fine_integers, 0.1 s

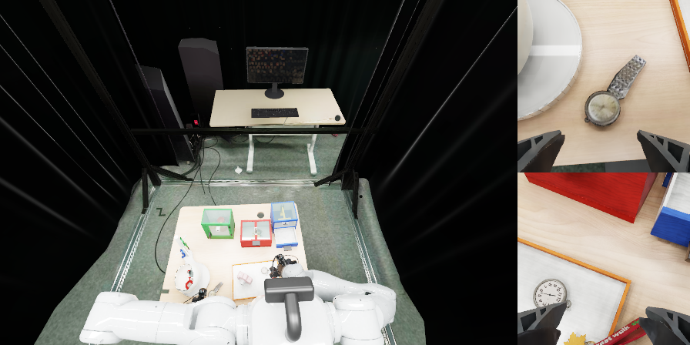R 283 -27 89, 48 24 -84, 41 -91 -2, 57. L 144 327 70, 43 -3 -90, -7 -100 0, 54. Camera -57 72 1274, 64 -1 -77, -3 -100 -1
28301,-2747,8914,-28269,-5998,-8171,5749,14391,32691,7014,30459,-1111,6951,5387

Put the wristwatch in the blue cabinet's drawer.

28417,-5005,9852,-28052,-6099,-8631,5844,14391,32688,7015,30470,-1137,6948,5434
